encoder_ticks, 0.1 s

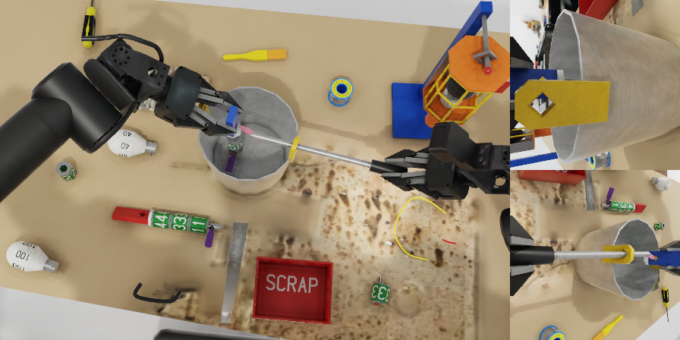R joints -18 -52 20 -108 -14 30 68, 435 -205 184, 12 71 -70, 99 -16 0, 20. L joints -64 42 -76 -74 -138 0 66, 492 78 198, -15 -86 -50, 99 -17 0, 30. Camera 159 1 1087, 27 3 -96, 10 -99 0
1840,1458,2273,824,1893,2395,2823,20,1318,2527,1184,1208,473,2050,2794,30

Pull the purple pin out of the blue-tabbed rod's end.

1850,1455,2261,829,1898,2392,2825,0,1318,2527,1185,1205,475,2051,2796,0
